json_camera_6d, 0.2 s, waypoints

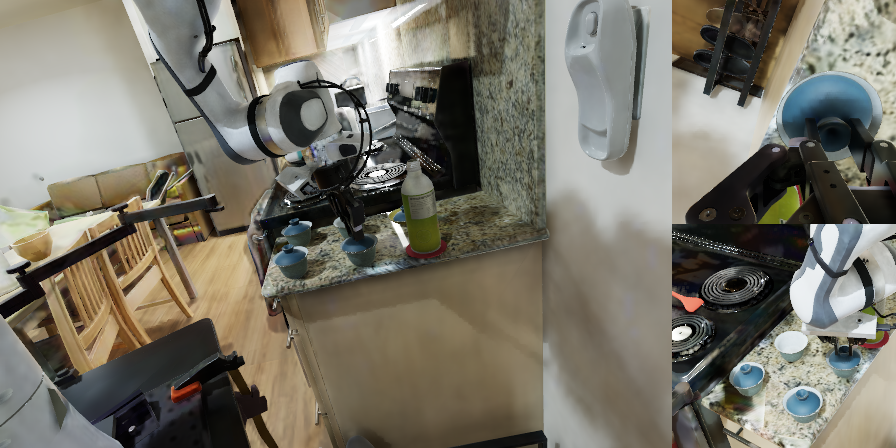R 40 18 755, 32 85 42, -39 -28 88, 27. Camera 393, -23 -89 -38
{"arm": {"position": [0.040, 0.018, 0.755], "rotation": [-0.863, 0.445, -0.239, -0.388, -0.281, 0.878], "gripper": 0.027}}

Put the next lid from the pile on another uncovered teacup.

{"arm": {"position": [0.044, 0.018, 0.758], "rotation": [-0.863, 0.446, -0.239, -0.388, -0.279, 0.878], "gripper": 0.000}}
